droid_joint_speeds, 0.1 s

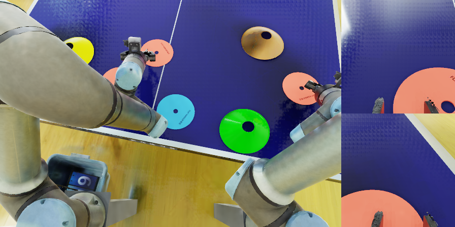R joints 43 -62 142 -215 -76 -190, 496 -550 38, 63 -34 -69, -51 -86 -4, 45. L joints 54 -54 126 -208 -59 -202, 645 167 47, 80 4 -60, 2 -100 -5, 45. Camera 79 -2 756, 37 4 -93, 4 -100 -2

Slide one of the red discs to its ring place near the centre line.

[0.04, -0.06, -0.02, 0.11, -0.06, 0.03, 0.49, 0.01, 0.10, -0.01, -0.13, -0.01, -0.11, 0.48]
